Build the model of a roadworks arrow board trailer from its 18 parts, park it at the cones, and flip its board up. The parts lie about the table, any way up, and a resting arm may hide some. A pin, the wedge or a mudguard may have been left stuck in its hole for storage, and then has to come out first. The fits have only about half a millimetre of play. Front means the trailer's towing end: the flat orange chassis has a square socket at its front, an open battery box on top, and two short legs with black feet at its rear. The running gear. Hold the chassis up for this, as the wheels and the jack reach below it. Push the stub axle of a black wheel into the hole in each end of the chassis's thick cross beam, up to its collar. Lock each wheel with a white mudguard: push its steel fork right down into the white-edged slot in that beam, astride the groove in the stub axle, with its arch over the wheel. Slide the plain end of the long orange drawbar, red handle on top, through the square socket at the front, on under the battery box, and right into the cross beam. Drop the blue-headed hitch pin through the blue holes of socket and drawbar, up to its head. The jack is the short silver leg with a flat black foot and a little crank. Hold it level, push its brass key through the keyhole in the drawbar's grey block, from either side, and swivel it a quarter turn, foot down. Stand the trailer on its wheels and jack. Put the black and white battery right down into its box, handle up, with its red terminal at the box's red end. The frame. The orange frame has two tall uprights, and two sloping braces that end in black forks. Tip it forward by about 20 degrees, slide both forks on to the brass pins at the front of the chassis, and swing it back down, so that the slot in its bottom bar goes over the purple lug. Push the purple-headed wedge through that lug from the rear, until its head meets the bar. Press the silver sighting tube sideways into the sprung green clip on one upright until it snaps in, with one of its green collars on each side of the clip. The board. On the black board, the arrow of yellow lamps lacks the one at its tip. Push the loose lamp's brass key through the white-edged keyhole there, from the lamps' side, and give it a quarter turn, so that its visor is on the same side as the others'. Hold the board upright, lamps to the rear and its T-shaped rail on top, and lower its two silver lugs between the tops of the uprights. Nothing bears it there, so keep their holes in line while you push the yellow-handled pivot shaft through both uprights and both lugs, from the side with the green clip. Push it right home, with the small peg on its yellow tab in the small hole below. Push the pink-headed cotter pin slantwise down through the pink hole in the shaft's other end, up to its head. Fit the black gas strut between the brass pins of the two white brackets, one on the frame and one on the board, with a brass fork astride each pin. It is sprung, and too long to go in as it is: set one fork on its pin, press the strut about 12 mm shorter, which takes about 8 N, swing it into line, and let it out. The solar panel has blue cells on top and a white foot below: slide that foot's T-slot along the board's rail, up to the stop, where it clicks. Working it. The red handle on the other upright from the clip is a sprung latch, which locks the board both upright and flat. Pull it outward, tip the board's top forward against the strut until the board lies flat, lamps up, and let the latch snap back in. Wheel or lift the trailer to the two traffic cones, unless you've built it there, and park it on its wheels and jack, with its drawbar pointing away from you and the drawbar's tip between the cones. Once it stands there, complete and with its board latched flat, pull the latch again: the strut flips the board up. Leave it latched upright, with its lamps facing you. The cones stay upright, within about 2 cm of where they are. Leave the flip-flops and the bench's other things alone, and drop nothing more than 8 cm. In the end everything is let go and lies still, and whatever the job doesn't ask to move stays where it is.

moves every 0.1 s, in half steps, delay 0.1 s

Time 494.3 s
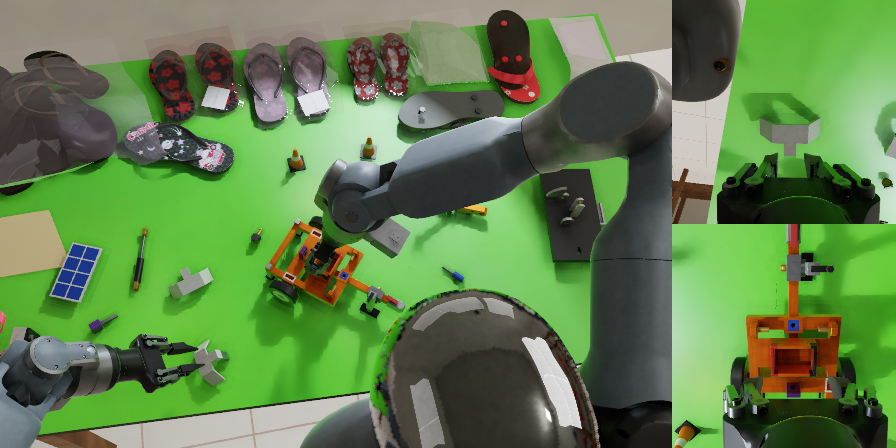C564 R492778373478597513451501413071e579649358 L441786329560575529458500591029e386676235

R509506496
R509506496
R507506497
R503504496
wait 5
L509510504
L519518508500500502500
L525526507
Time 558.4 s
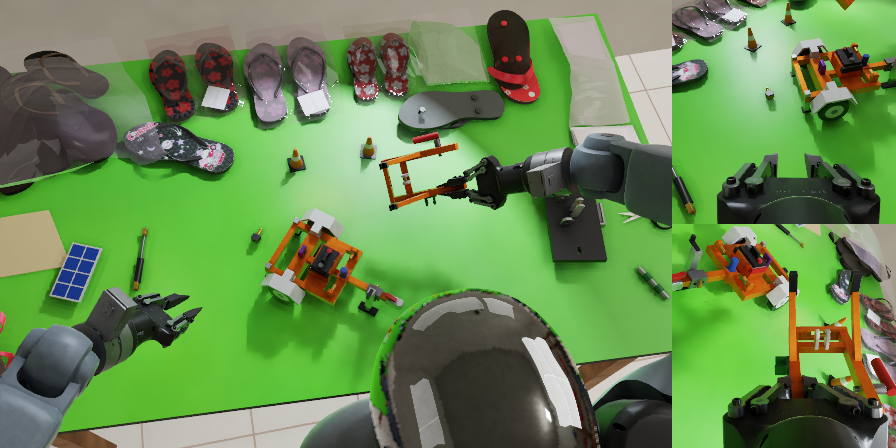C564 R544770402426564521472443577012e642666329 L436773348541576551575504434030e388680229

R469476494519486495490 L418510495490504508500
R469476492517484495490 L417510497490504508500
R469476494518484493490 L419508499492504509500
R467476494520486493490 L419508499492504509500
R465476491520484493490 L421510498492504509500
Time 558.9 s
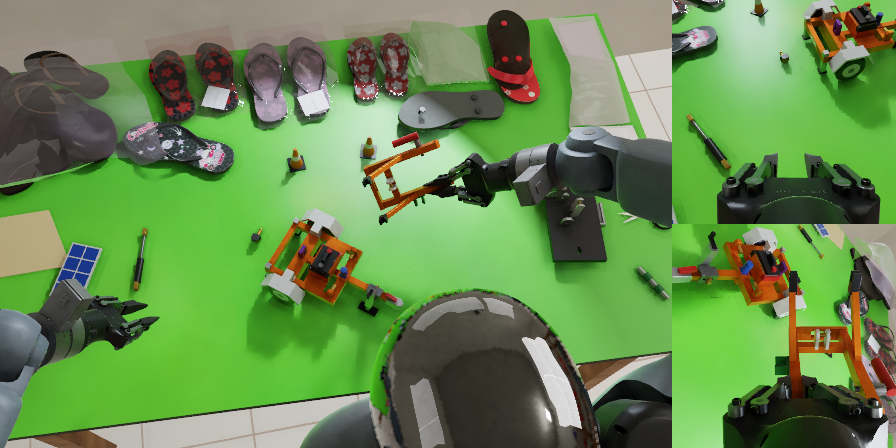C564 R538766400428565522459433562012e641664329 L417776345538583541571503429030e387679231

R465478489520484493490 L421512500492504509500
R465474493520484493490 L421514498490504508500
R465476491519484495490 L421514498490504510500
R465476493519484495490 L423520498490506510500
R467480492520484493490 L425524498490506510500
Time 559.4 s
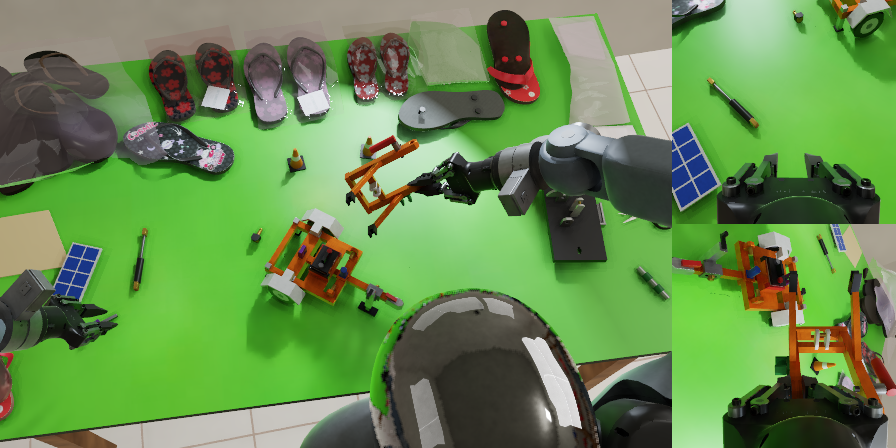C564 R531761398429566523446428543012e640662330 L399780344533589531566502425030e385678238

R465476491520484493490 L424528494488504510500
R459474490522482492490 L443544498488504508500
R453472489528478491490 L458560504490504508500
R450470487528476491490 L480542500493502505500
R452472485528476489490 L489514496e500512502
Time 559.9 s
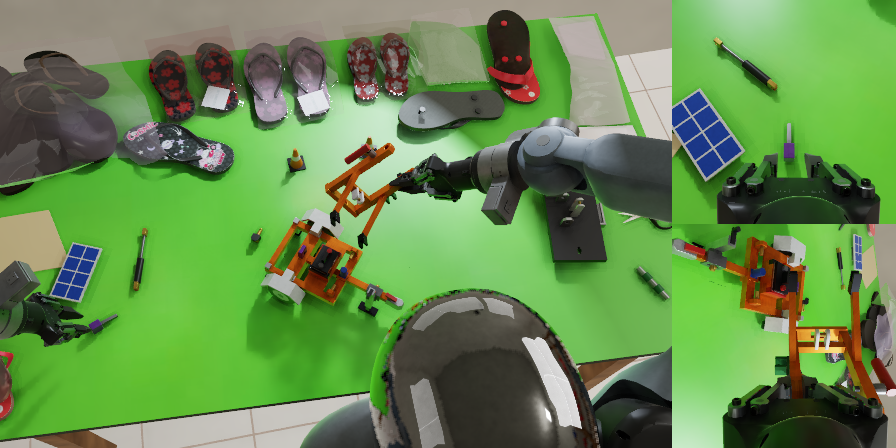C564 R522756396431568525434427516012e637658332 L388790345528593522562500421030e384676249

R452472487528476489490 L496500499e501514492
R452472485528476491490 L496502497
R454476487528476489490 L496502497
R454476485528476489490
R454478485528476489490
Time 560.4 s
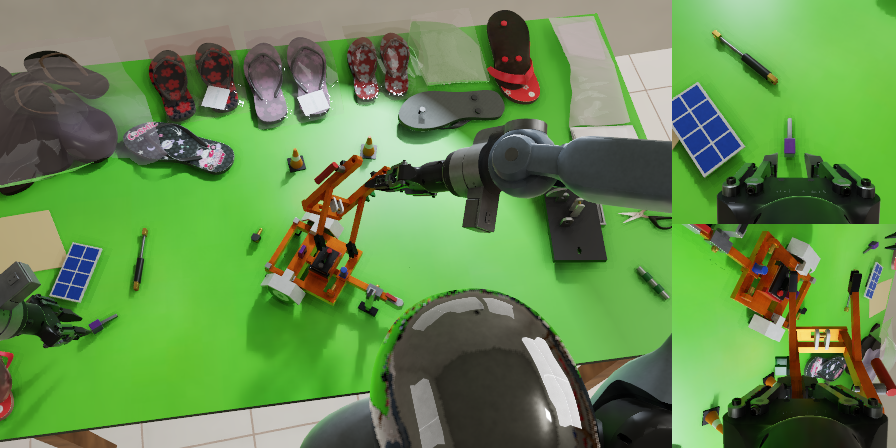C564 R511750393432568528426435482012e631653336 L388790345528593522562500422030e384678250

R456480488528478491490
R457482488528476491490
R458484486528476489490
R459484488528478489490
R460488486527476489490
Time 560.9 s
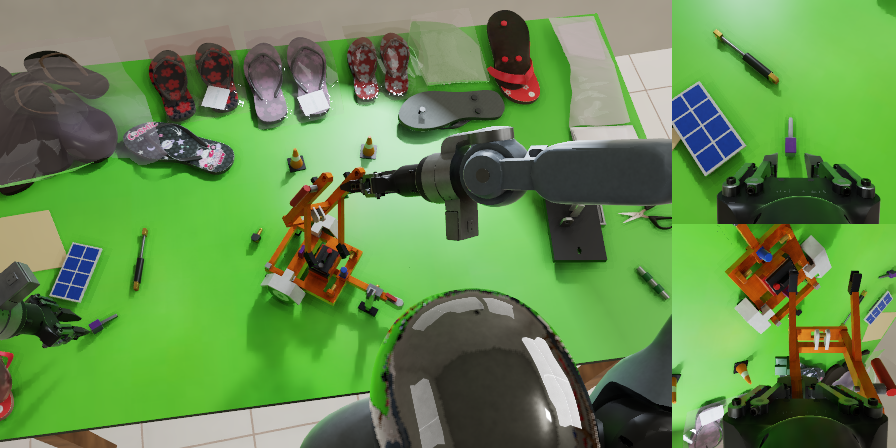C564 R500746390433567532428451451012e624648341 L387790345528593522562500422030e384678249

R463492489527476489490
R465494489528478489490
R467498490528478489490
R468502488528476489490
R473508491528478489490
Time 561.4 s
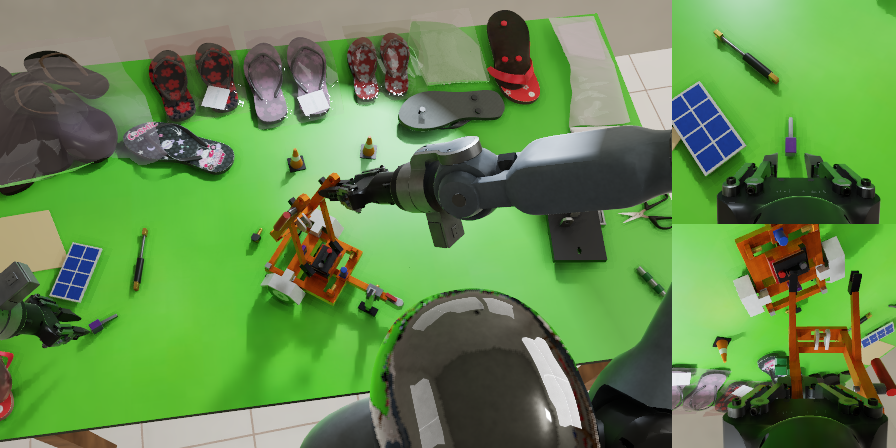C564 R492745388433566535437475426012e614644345 L387790345528593522562500422030e384678249

R477512492528478489490
R483522493527476489490
R489528494527478489490
R496532497516488493490
R501530496504496499490
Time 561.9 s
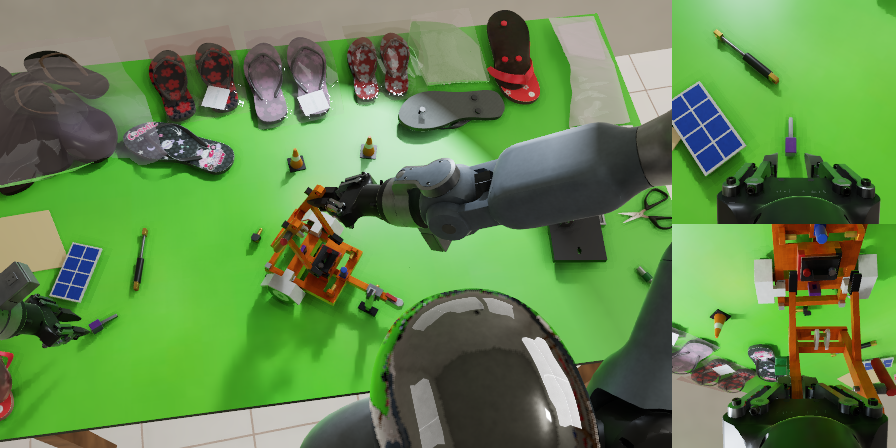C564 R488750386433564537451499413012e607642348 L387790345528593522562500422030e384678249

R502524500
R502518502
R500514502
R500512502
R500512502502500498490
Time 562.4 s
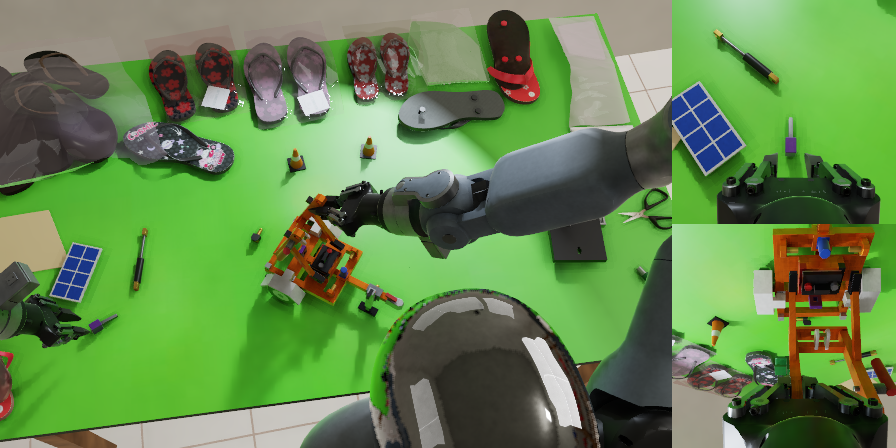C564 R489754385432564537452499413012e605644350 L387790345528593522562500422030e384678249

R500512502
R500512500e501514504
R502508502e506512503
hold
R497498504
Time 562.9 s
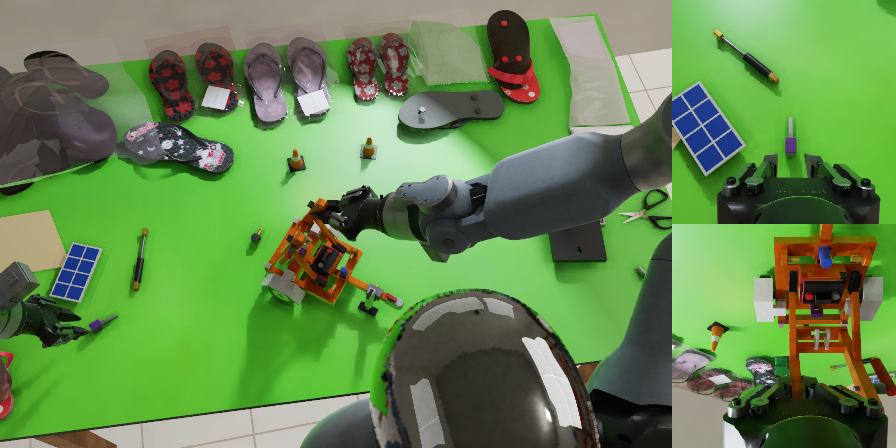C564 R489757385433564537452500412012e605646351 L387790345528593522562500422030e384678249

R497498504
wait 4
R504502499
R511504496
R514508492
R512506492
R512506492
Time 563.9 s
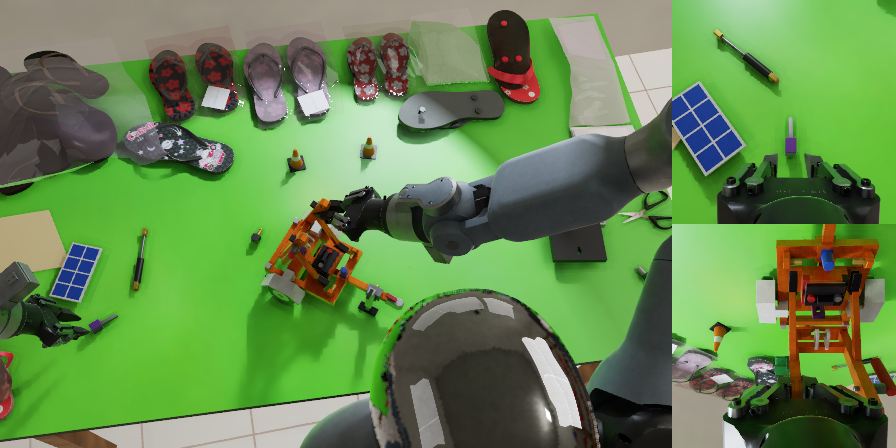C564 R491757385433564538452501413012e606646350 L387790345528593522562500422030e384678249

R512506492
R510504492
R505502495
R502502498
hold
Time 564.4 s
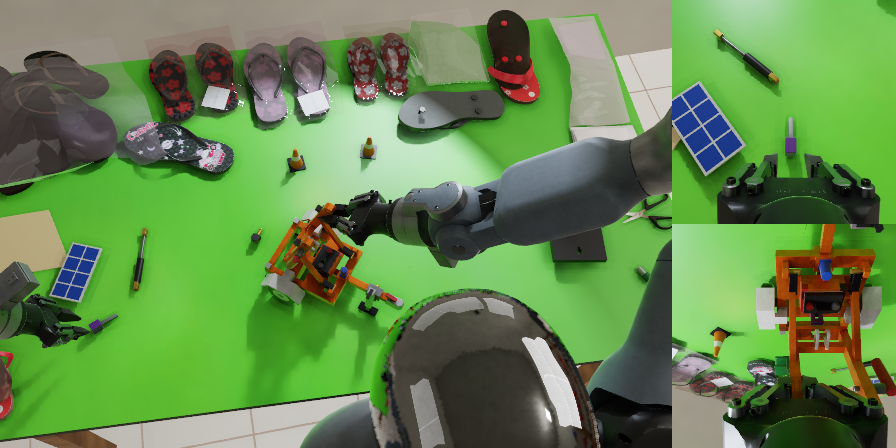C564 R492758384433564537452500413012e608647350 L387790345528593522562500422030e384678249

hold
R505502497500498500490
R509504494
R511504494
R514506492
R511506494
R507506495
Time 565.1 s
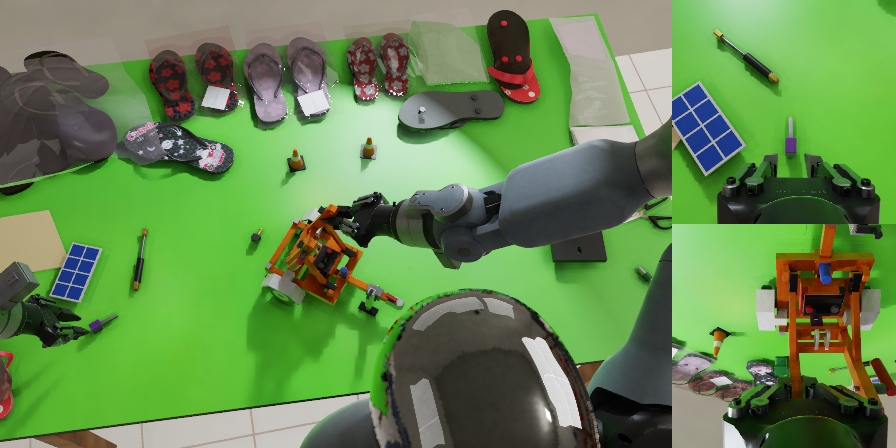C564 R494758383432563537452500412012e609647349 L387790345528593522562500422030e384678249

R505506497
R505504497
R505504497
R505504497
R505504497
R504504499
R502504498
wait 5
R505504497
R509504496
R507504495
R505504497
R502504498
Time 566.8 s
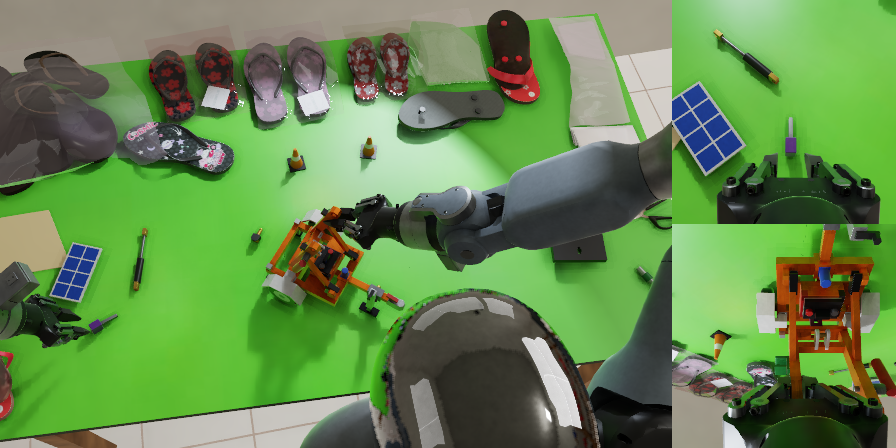C564 R495759382432564537452500412012e608646349 L387790345528593522562500422030e384678249

R502502498
R502502498
R502504498
R502504498
R502502498
R502502498
R502504498
R502504498
R502502498
R502502498
R498506502497500493490
R491510504494500489490
R486510508492498486490
R484510507493500484490
R484512509491500482490
R484512509489498482490
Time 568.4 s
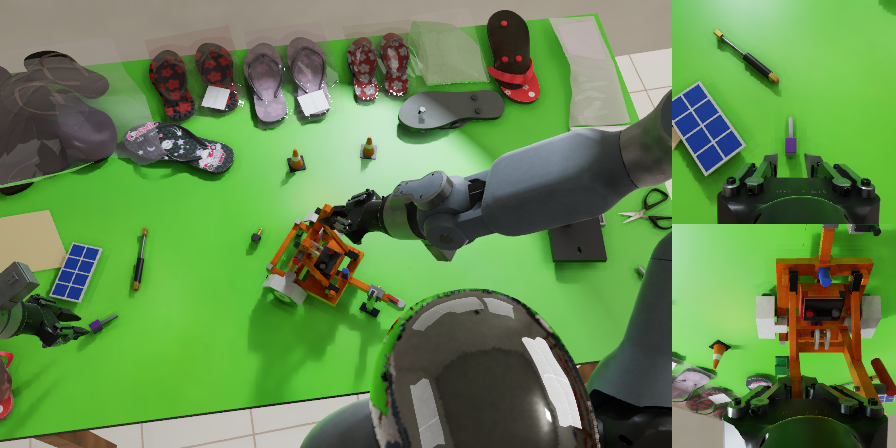C564 R492761384441574533452500412012e602643351 L387790345528593522562500422030e384678249

R491508506494498489490
R491506504496500491490
R489508506494500489490
R489508506494500489490
R493504505497500493490
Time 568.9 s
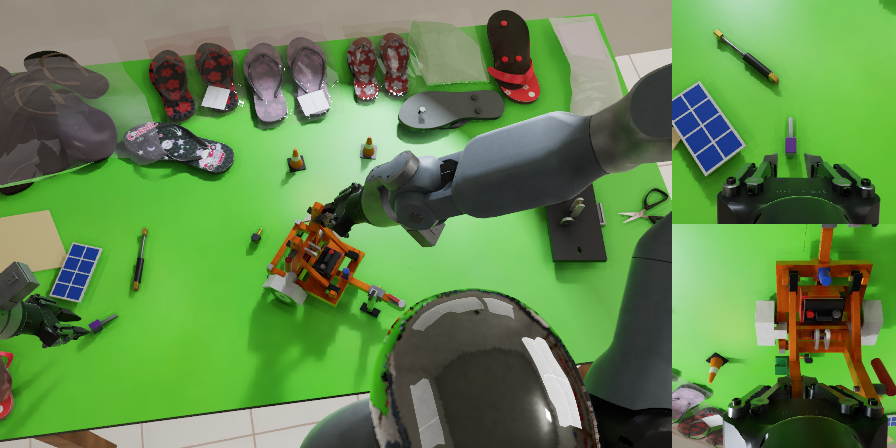C564 R490763385450582528452500412012e594641352 L387790345528593522562500422030e384678249

R493504503497500495490
R493506503497500493490
R493508503496498491490
R493508503496498491490
R495506503
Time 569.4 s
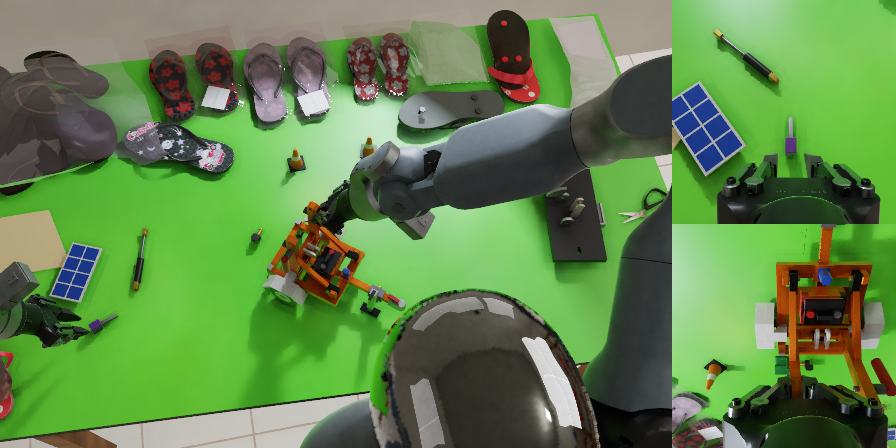C564 R488765386455586525453500412012e589640353 L387790345528593522562500422030e384678249

R498502502
hold
hold
R500502500500500500519
R500502500500500500519
R498502500500500500516
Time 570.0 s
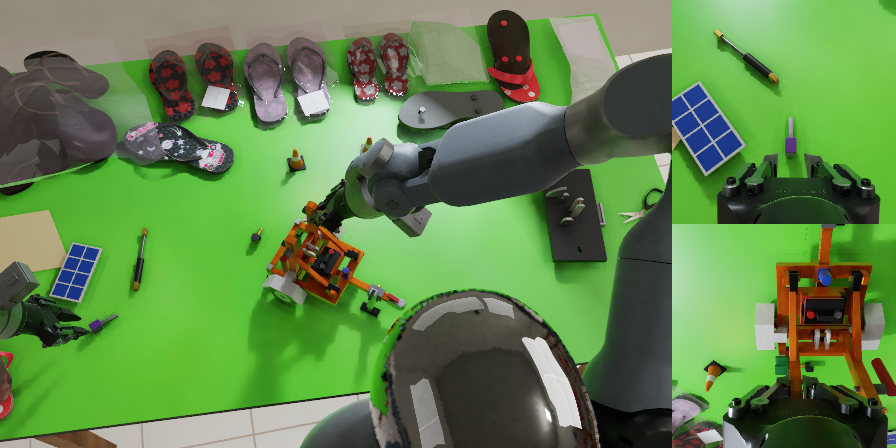C564 R488765386455586525453501412025e588640353 L387790345528593522562500422030e384678250

R498500500500500500505
hold
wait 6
R500492498 L504514503502502498500
R503484496 L507528505
R509470496 L511540504
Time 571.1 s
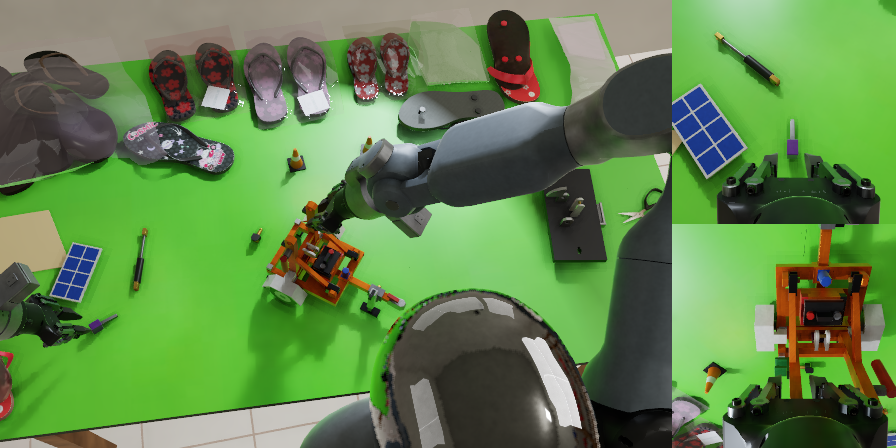C564 R489765385456586524453501412030e588639353 L388792345529593523562501421030e384678251

R515460495 L513542506
R509472494 L511532504
R501488496 L506522499
R501498496 L502510500500502500471
L502504498498502500471
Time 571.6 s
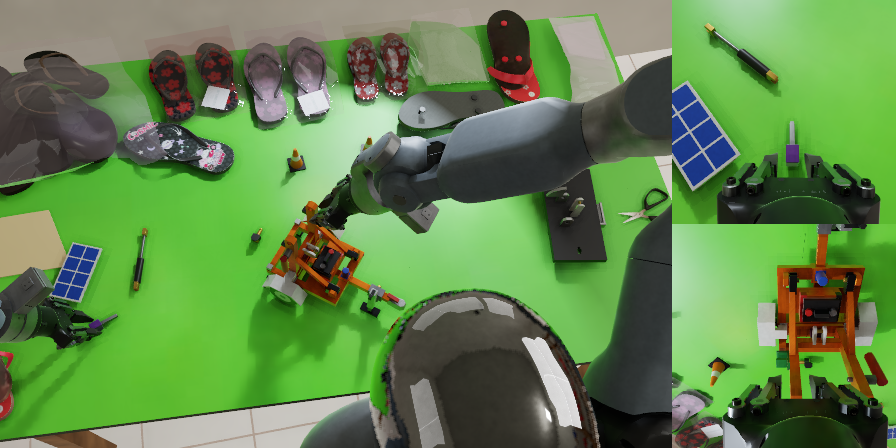C564 R490760385456586525452501412030e591636351 L390799347529593523561500421019e384679255

L500502498498500500482
L500502500500500500488
L500502500500500500488
L500502498500500500488
L502494498
L502486498
L502476502
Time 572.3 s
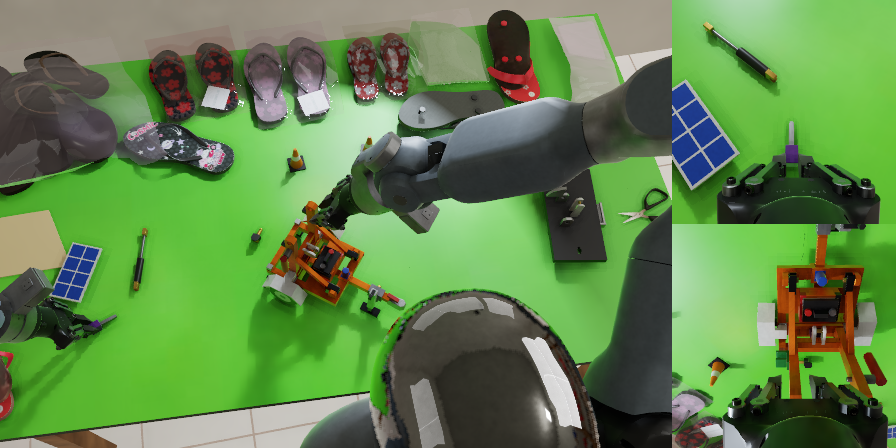C564 R490759385455586525453501412030e591636351 L390798346529593522561500421014e384679254

L501474504
L503478505
L504482503
L504484503
L502486502
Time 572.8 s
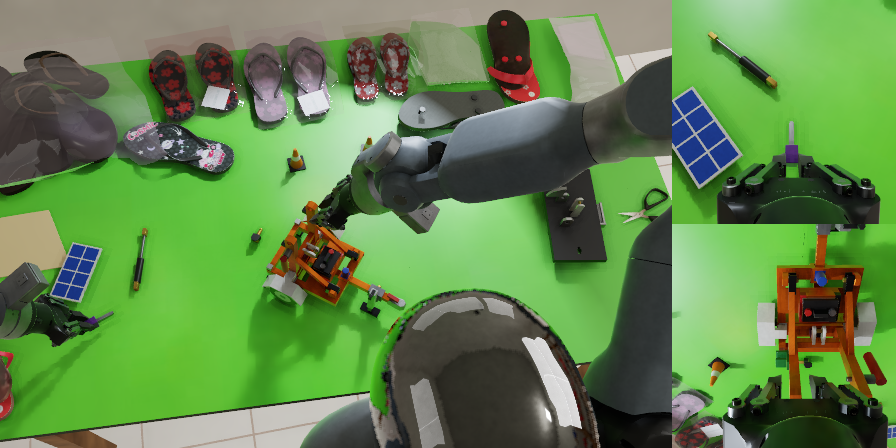C564 R490759385455586525453501412030e591636351 L390793346529593522561500421014e384678252

L502486502
L502486502
L502488502
L504492503
L502496502
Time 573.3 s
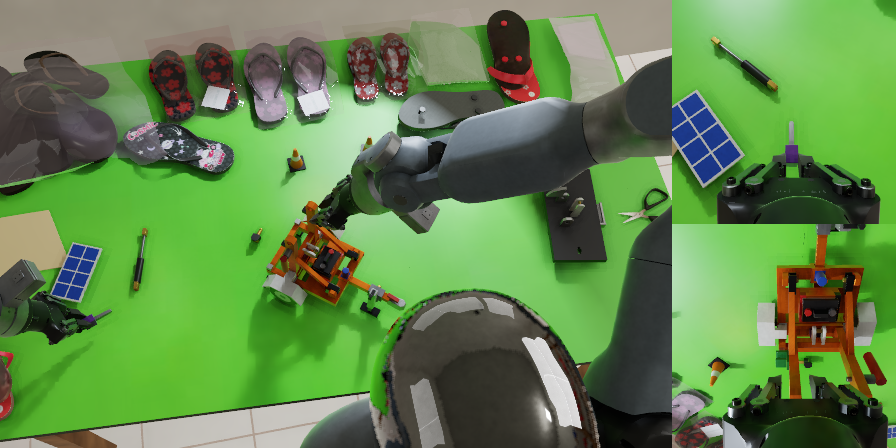C564 R490759385455586525453501412030e592636350 L390790346529593522561500421014e384678252

hold
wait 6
R514482492 L528494515500514498490
R527464485502500502500 L554488528501528496490
R523468486 L547488531501524496490
R535492474503500507500 L542490528500520498490
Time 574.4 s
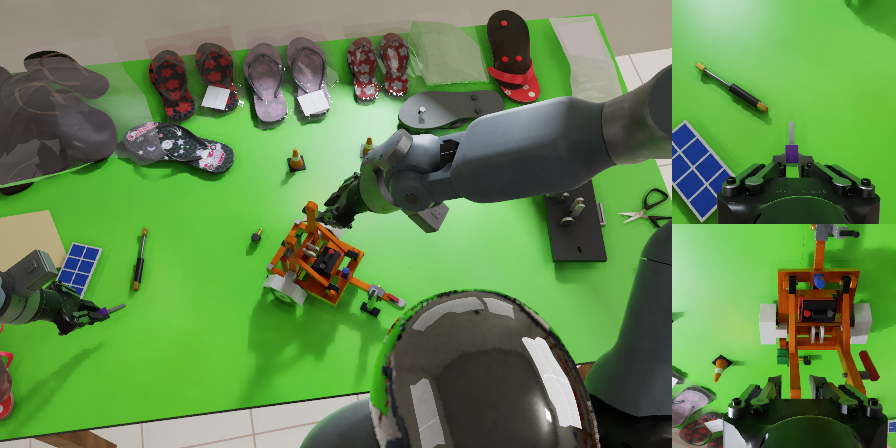C564 R494754383454585525452501412030e598634347 L398788351534592518550499413014e384678257

R549508464506500513500 L549490530500522498490
R559518454504500513500 L559486535501524496490
R554522451504500511500 L555486535500524498490
R551526457506500511500 L555488535500524498490
R551532455504500511500 L560486538501524496490e507516548
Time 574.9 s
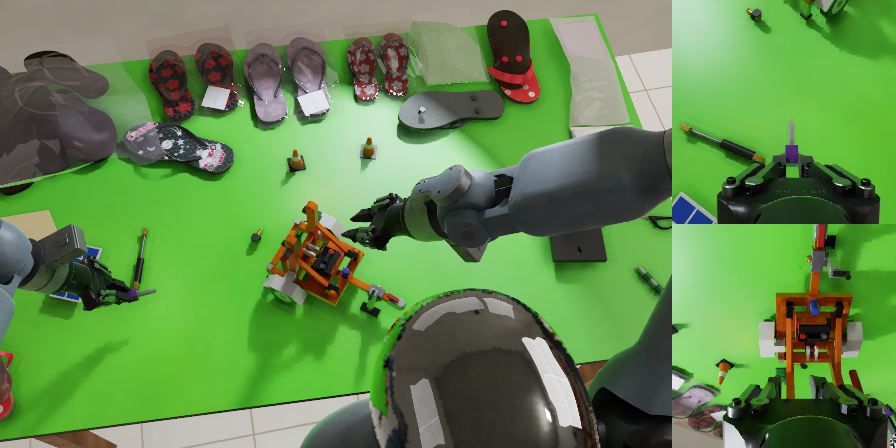C564 R506756375444577531453501412030e613638342 L412785359539591510529498404014e385678268

R533526467 L534492523500514498490e505516527
R530526471501502506500 L535496521500514498490
R538528470506500511500 L546494525498520498490
R551544457502502511500 L564488536501524496490
R532530471 L538492525500514498490
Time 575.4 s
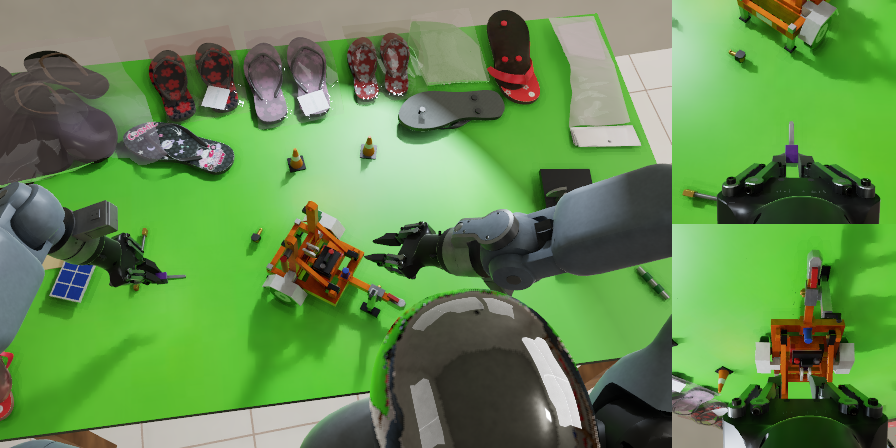C564 R516763367437570535453501412030e625645338 L425782366543590503511498401014e387680280

R530530471501500506500 L536494523500514498490
R536534472506500511500 L549492530500520498490
R548550462502502511500 L564488536501524496490
R531534473 L538492525500514498490
R531536477501502506500 L534494523500514498490
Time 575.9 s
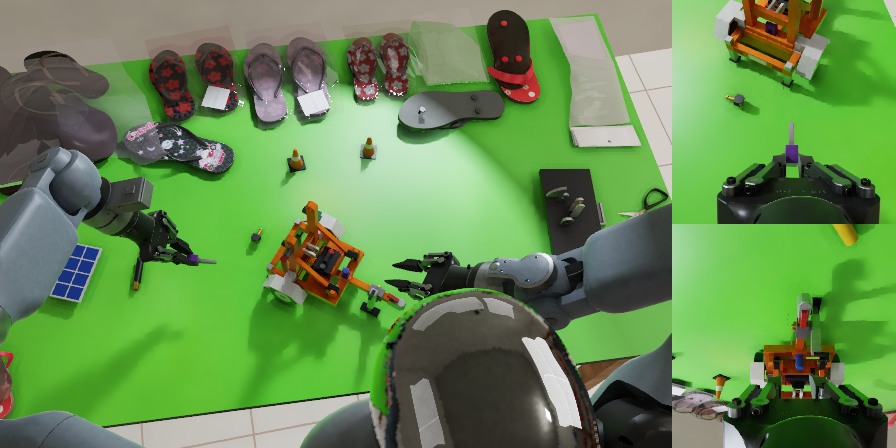C564 R524771360432564536453500412030e633654335 L437780373545589496495498400014e392681292

R533540478506502511500 L550494528500520498490
R547558468504504509500 L567492535501524496490
R532540482503502505500 L539494521500514498490
R521544488503502507500e518552491 L535500521500512498490
R512550490506500511500e518574493 L551500524498520498490
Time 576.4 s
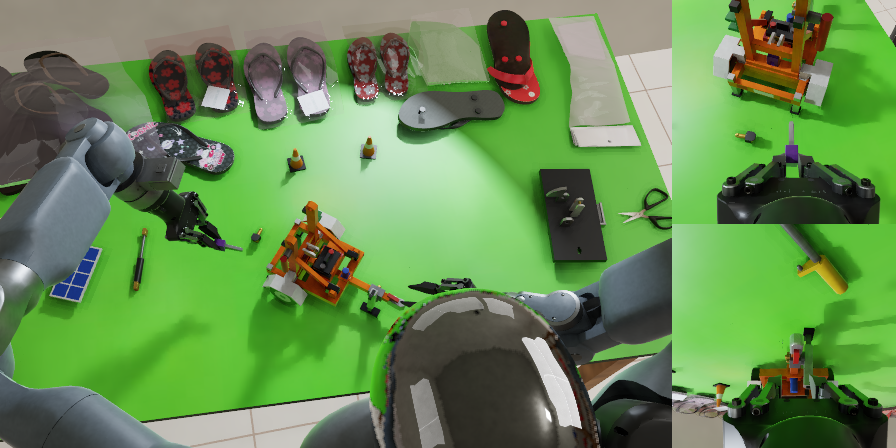C564 R529778355426554540453501412030e637665334 L448778379545588489479499402014e398682304

R519568485504502511500 L570498529499526496490
R513542494503502507500 L539500521500514498490
R495532503e503538496 L534506516500512498490
R475520516e498534502 L544510514500518498490
R477520514 L556510515500518498490
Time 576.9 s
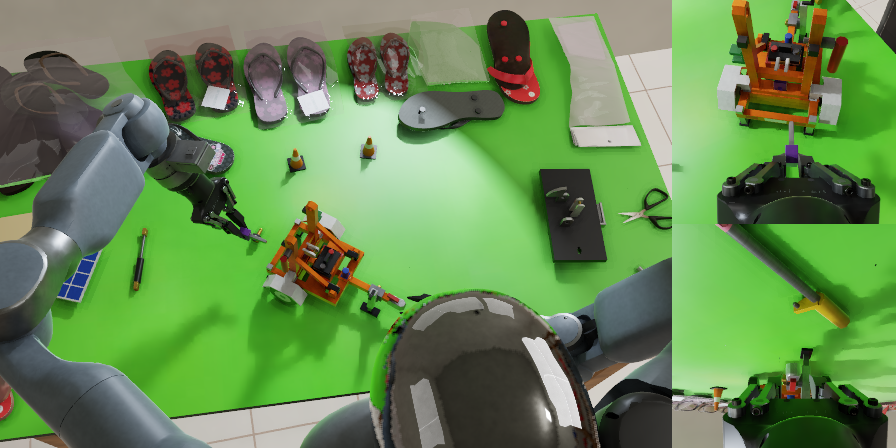C564 R528788354423549541452500412030e638677334 L463779384545587481461500408014e407683314

R482518511 L538508513500514498490e538494538
R490514508 L524514504498508500490e526490525
R495510505 L514518499
R498506502e503510496 L511518494
R498506502e505510495 L512518492
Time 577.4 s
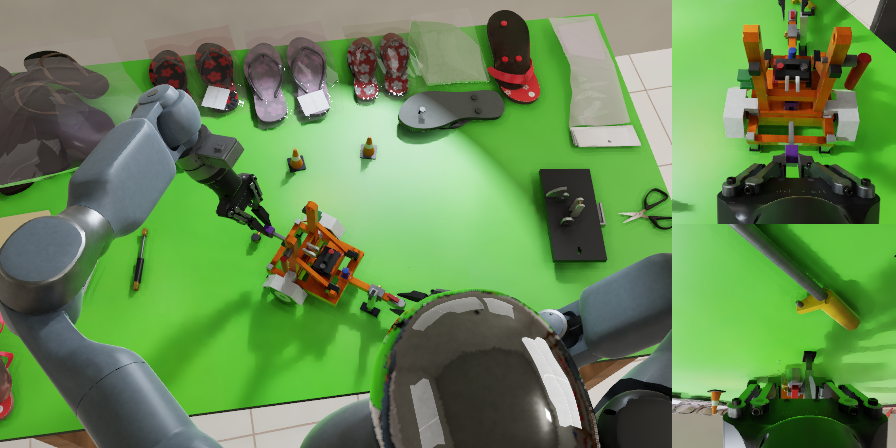C564 R525790356423549541453500412030e636680336 L470781385544587478455500411014e413683321

R500506502 L512516492
R500506502 L509514494500502500490e507486507
R500506500 L509512494e508482510
R500506500 L507510495
R500506500 L509508496
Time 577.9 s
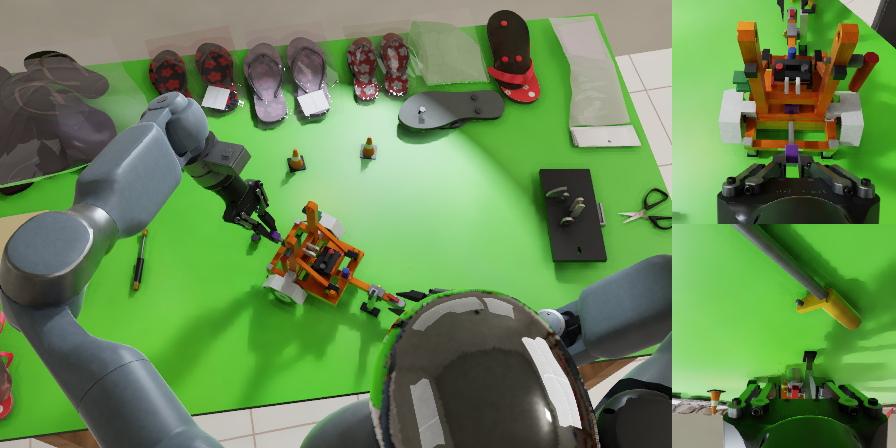C564 R525790356423549541453500412030e636681336 L472784384544587478454500411014e414681322

R500506502 L507508495
R500504500500500500470 L503508494
R500504500500500500470 L501506496e505492505
R500504500500500500481 L501504496e505492505
R500504500500500500483
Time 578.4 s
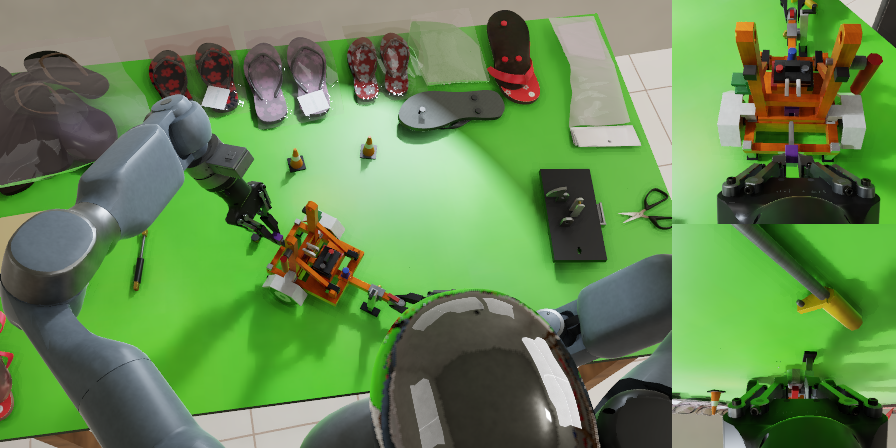C564 R525790356423549541452500412018e636681336 L472785384544587477454500411014e415681323

R500504498500500498483
R500504500500500498483
R500504500
R500504500
R500504500
R500504498
R502504498
R502504498
R502504498
R502504498
R502504498
R502504498
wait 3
L507502497
L511502494
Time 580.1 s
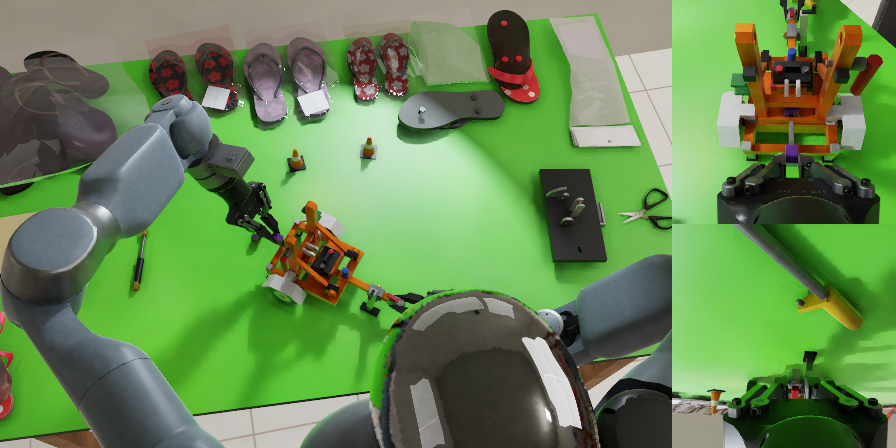C564 R524790356424549542452501412018e636681336 L473785383544587478454500411014e415680323

L509500494500502498490
L507500495
L507500495
L509500494e504486503
L507500495e503484505
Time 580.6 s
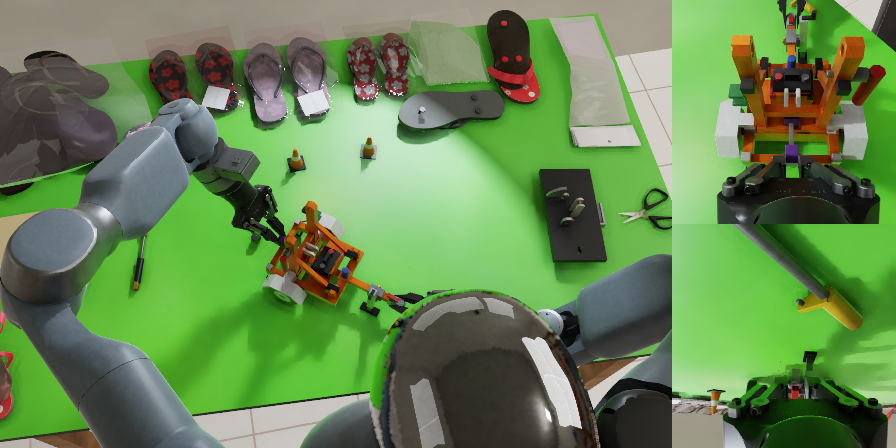C564 R524790356424549542452501412018e636681336 L476785382545586477454501411014e415680323

hold
hold
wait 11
L505500497
L511500494
L514502492
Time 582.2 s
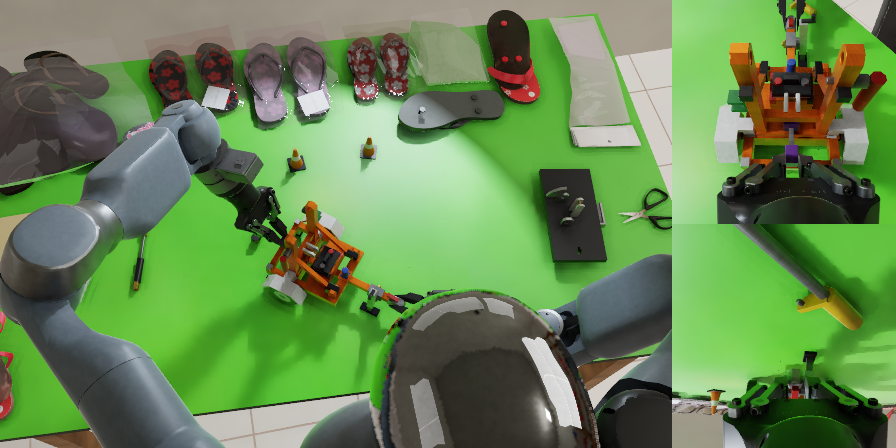C564 R524790356424549542452501412018e636681336 L478785381545587477453501412014e415678323

L512502492
L511502494
L507502495
L507502495
L507502495
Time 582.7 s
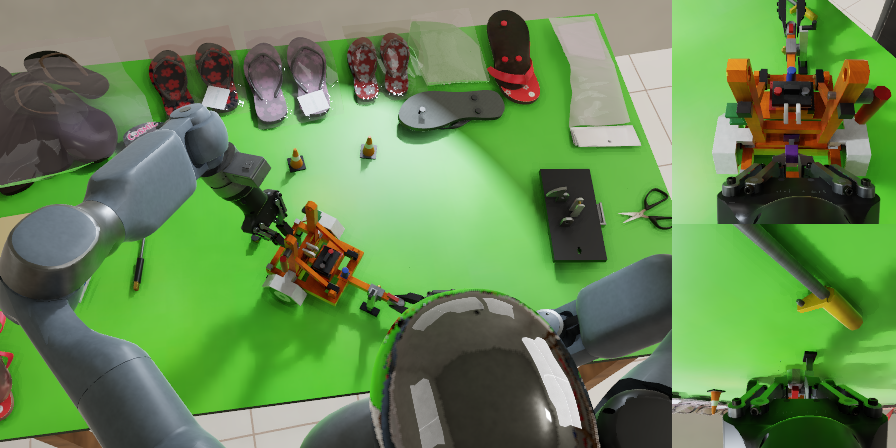C564 R524790356424549542452501412018e636681336 L480785380545587477453501412014e415678323

L509502496
L509502496
L507502495
L507502495
L507502495
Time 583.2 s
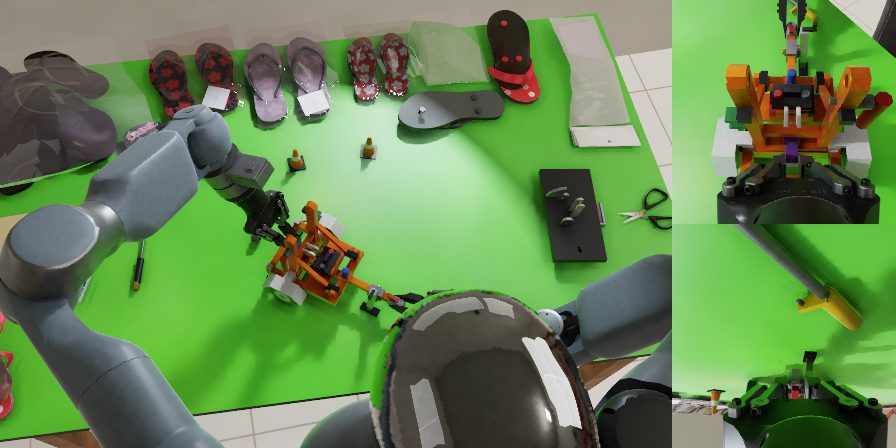C564 R524790356424549542452501412018e636682336 L481785379544587478454501411014e415678323

L507502495
L507502495
L507502495
L507502495
L507502495
L507502495
L507502495
L507502495
L507502495
L507502495
R500502498500500500519 L507502495500502498519
R500502498500500500519 L507502495500502498519
R500502500498500500516 L505502497500500498515
R497494504500500502505
R495492505
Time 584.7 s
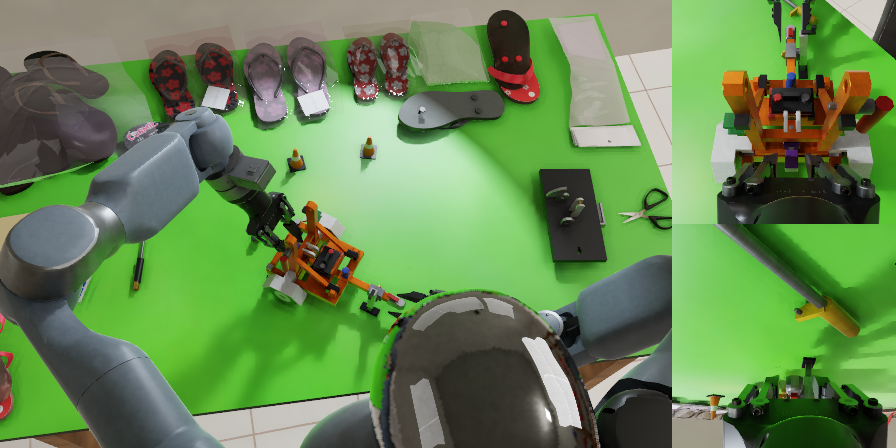C564 R525792356424551541453500412036e636682336 L482785379545587478453502412031e415678323

R495492505
R495492503
R495490503
R495490503
R495492503
R495492503
R495490503
R495490503
R496490501
R496490501
R495490503
R495490503
R495490503
R495490503
R495490503
R495492503
R496494501
hold
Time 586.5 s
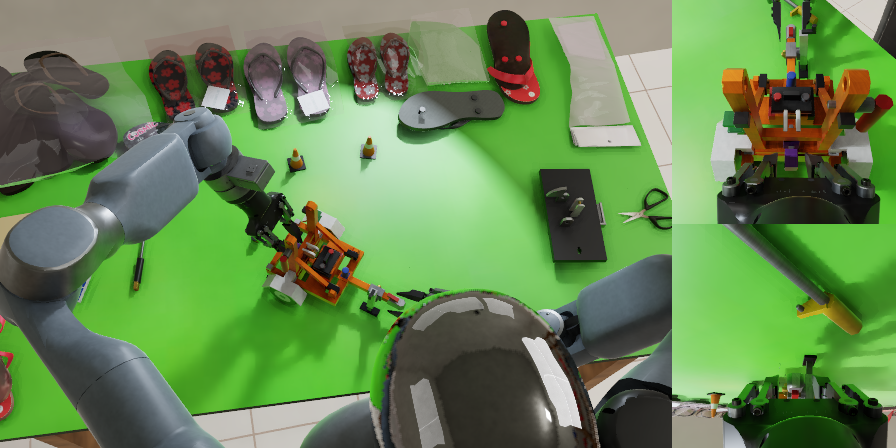C564 R525791356424550541453500412036e636681335 L482785379545586478453502412031e415678322

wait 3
R504492499 L498492502
R511488496 L493486503
R518484489 L491474504
R521478486 L489466506
R523476486 L488462508
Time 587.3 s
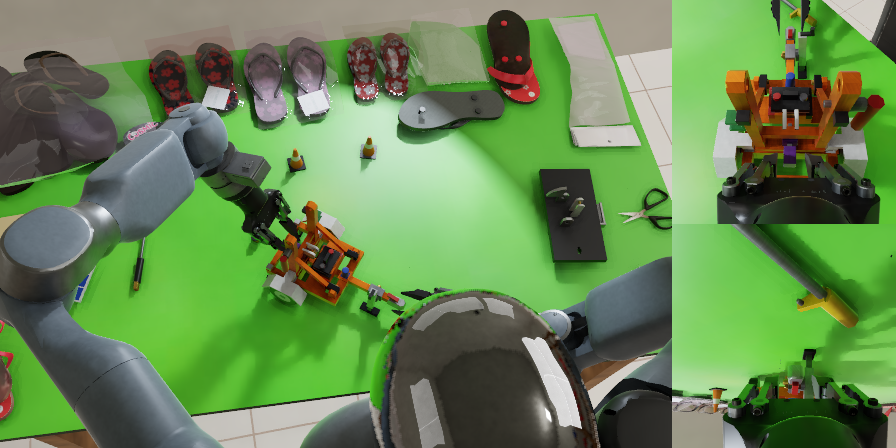C564 R528787355424549541452500412036e641679330 L480781379545586478454502411031e414676322

R523476486 L489462506
R538474483498504500540 L495478505
R553470477496508499540e566484398 L500492502
R564480483492522499540e567492382
R568486494490534500526 Le509486508
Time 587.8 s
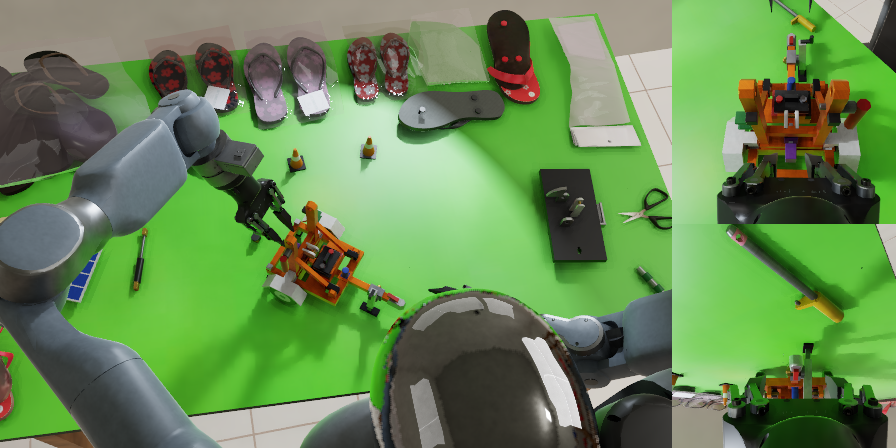C564 R540781351428551546446499416077e652674313 L478777381545587478454502411031e413673321

R538492495494522501515 Le511484508
R541494499494522501506
R560494503490530500500
R543498498492522501500
R538494503494522501500
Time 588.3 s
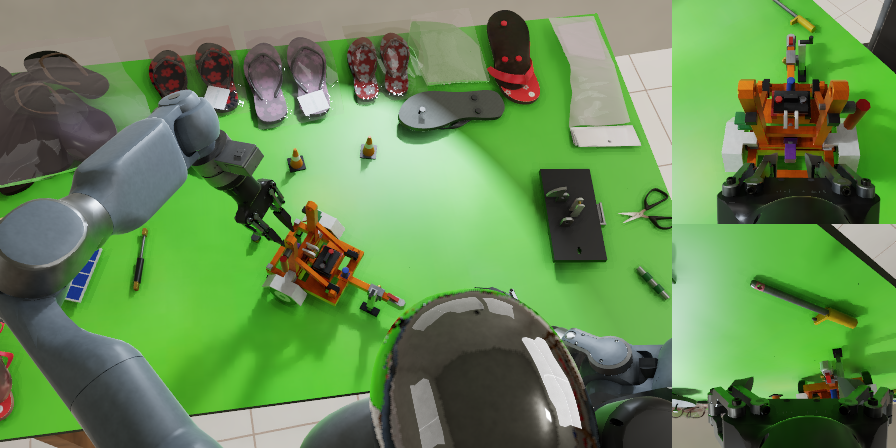C564 R552780351439555558428493431091e660675288 L478777380545586478454502411031e414672322

R560498505490532500500
R542496502492522501500
R540496501492520501500 Le509488506
R560498505490532500500 Le509488506
R543502500494522501500
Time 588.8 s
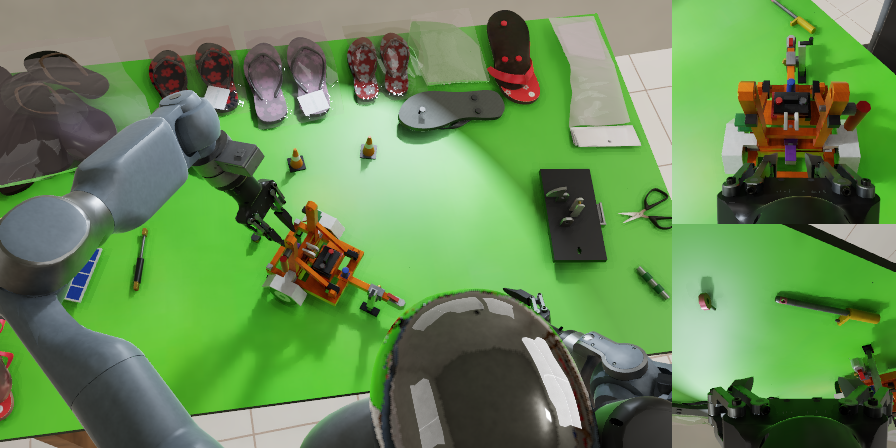C564 R567779353456560566413489452091e661678268 L479776380545586478453502412031e415670322

R538500501494520501500
R562502505490530500500
R542502502492522501500
R542502502492522501500
R560502505490530500500
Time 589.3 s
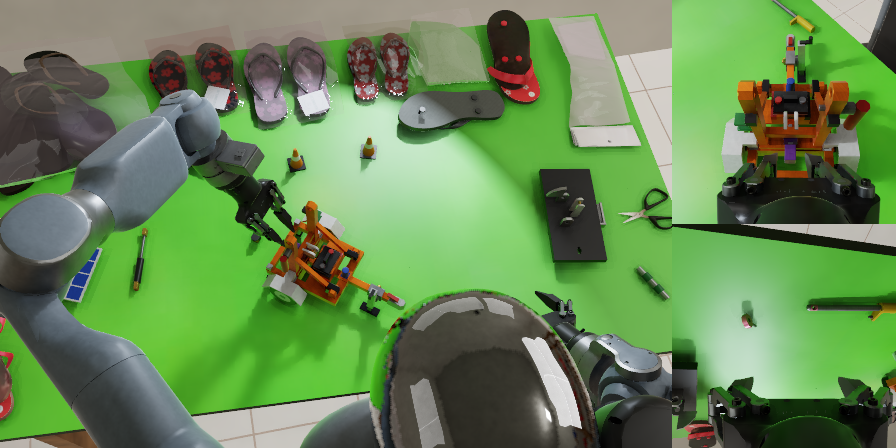C564 R578780354469565570405486471091e659678257 L478777380545586478453502412031e415670322

R542500504494520499500 Le507490505
R540502503492520499500 Le509490506
R560504505488532500500
R539498507494520499500
R539500509496520499500
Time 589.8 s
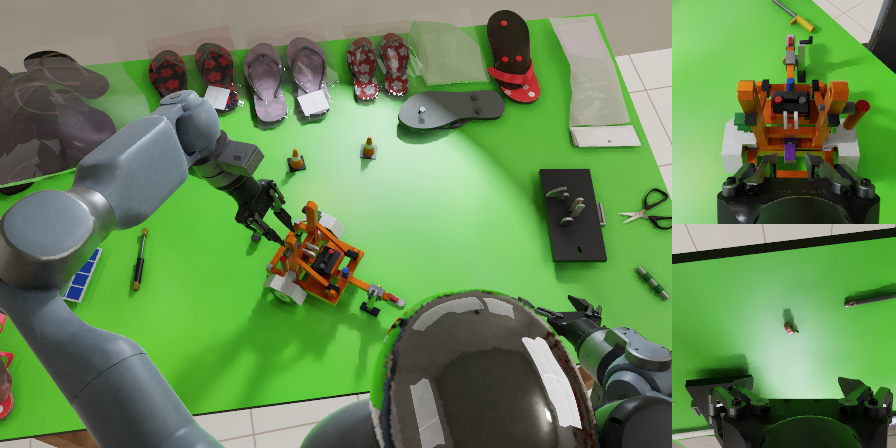C564 R591780355486570570401486494091e658679251 L478777380545586478453502411031e416668323

R561504509490532500500
R541500508494520501500
R541500510496520499500
R562508507490532498500
R541504508494520499500
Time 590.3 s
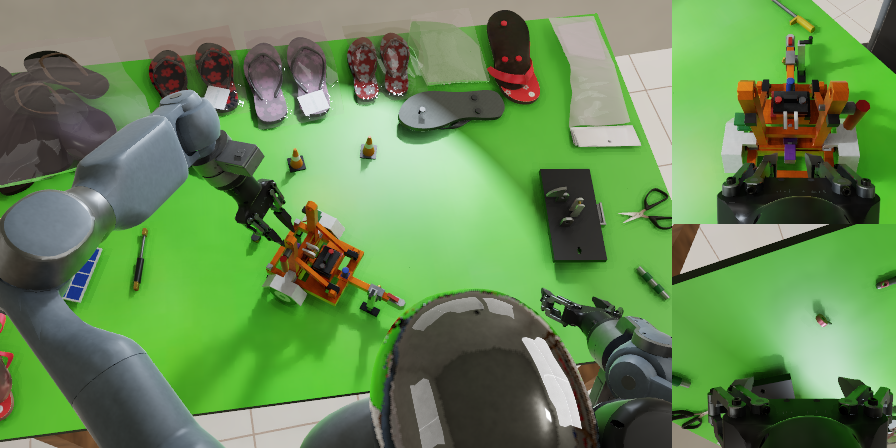C564 R605781357504575566403487521091e657682249 L478777380545586478453502412031e416668323

R541502512494520499500 Le507492505
R563508510490532500500 Le509490506
R572506519490534498500
R574508518490536498500
R572508519490536498500
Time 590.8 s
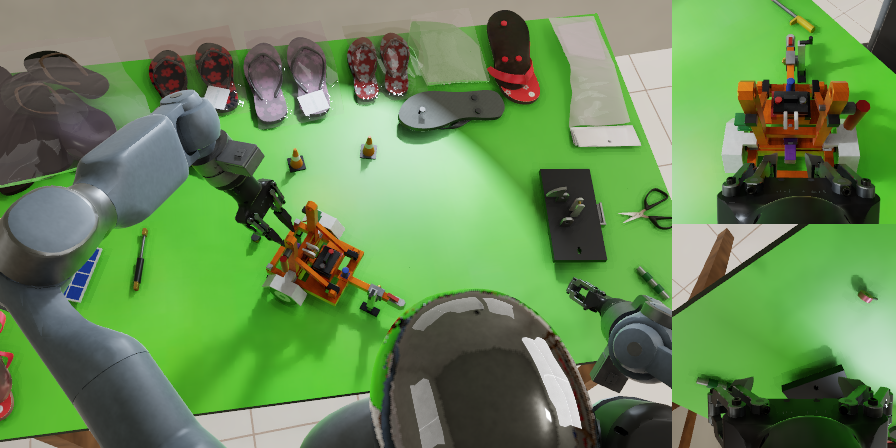C564 R620783359520581556412490547091e658686254 L478777380545586478453502412031e417667323

R572510517490536498500
R572514517490536498500
R572516515488536498500
R544508512492520499500
R538508513494516499500e502498531
